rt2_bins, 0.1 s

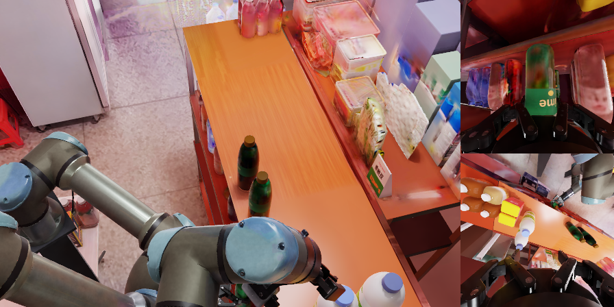R 381 -365 805, 49 2 -87, 0 100 2, 88. L 421 -170 131, 69 -69 -23, 71 71 0, 64. Camera 79 -512 1539, 37 47 -80, 79 -62 0

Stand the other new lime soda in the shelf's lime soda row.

0 128 128 128 128 128 128 0 130 127 128 127 128 130 185
